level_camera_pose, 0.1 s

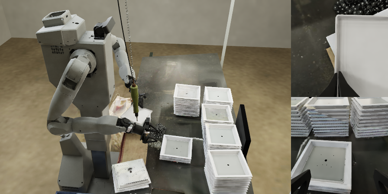R 65 1140 1238, 94 34 -8, -9 1 -100, 89. L -28 1233 1666, 41 88 -23, -49 0 -87, 2. Camera 1349, 0 56 83, 100 0 0
R516785560594534492491501400089 L493808666541588477451500413002

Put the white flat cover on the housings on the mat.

R517784559 L493809666541588477451500413000
